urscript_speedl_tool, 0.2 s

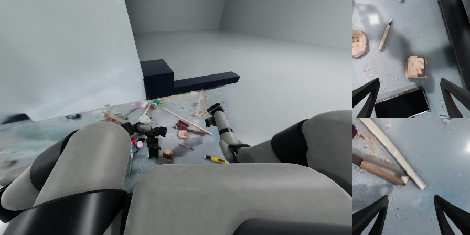R 276 623 507, -5 97 24, 98 0 21, 66. L -95 568 326, 56 82 -11, -20 0 -98, 89. Base. Camera 741, 0 72 69, 100 0 0

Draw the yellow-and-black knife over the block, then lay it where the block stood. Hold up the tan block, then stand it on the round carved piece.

speedl(in_tool([-0.210, 0.019, 0.031, 0.17, -0.04, -0.48]), a=5) # right
rq_move(65) # right
speedl(in_tool([-0.011, 0.005, 0.030, 0.00, 0.00, 0.00]), a=5) # left
rq_move(3) # left
set_base([0.000, 0.000, 0.00])
